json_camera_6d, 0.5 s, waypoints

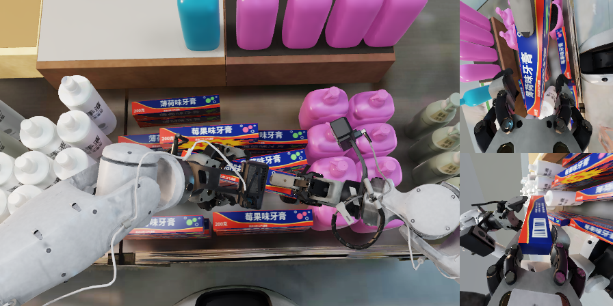R 87 51 761, -90 -18 40, 36 23 90, 51. L 9 40 775, 61 -1 80, -15 98 12, 76. Camera 1127, 0 -26 -97
{"right": {"position": [0.087, 0.051, 0.761], "rotation": [0.258, -0.956, 0.137, 0.361, 0.227, 0.904], "gripper": 0.051}, "left": {"position": [0.009, 0.040, 0.775], "rotation": [0.782, 0.191, -0.593, -0.147, 0.981, 0.123], "gripper": 0.076}}

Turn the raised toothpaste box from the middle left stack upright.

{"right": {"position": [0.086, 0.051, 0.759], "rotation": [0.253, -0.958, 0.133, 0.357, 0.220, 0.908], "gripper": 0.031}, "left": {"position": [0.007, 0.039, 0.776], "rotation": [0.786, 0.190, -0.589, -0.146, 0.982, 0.123], "gripper": 0.076}}
